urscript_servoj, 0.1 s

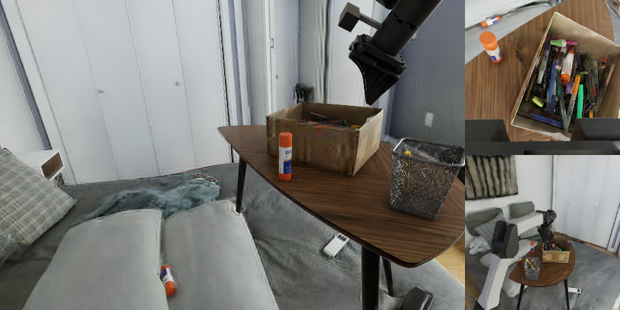R joints -1 121 120 -60 -16 -51, 498 7 168, 47 26 -85, 75 -62 23, 21. Camera 32 465 304, 88 -28 -39, -32 -94 -6
servoj([-0.0112, 2.1181, 2.0881, -1.0402, -0.2712, -0.8874])
rq_move(183)

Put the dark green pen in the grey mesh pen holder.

servoj([-0.0002, 2.2604, 2.2822, -1.1157, -0.1962, -0.9029])
rq_move(184)
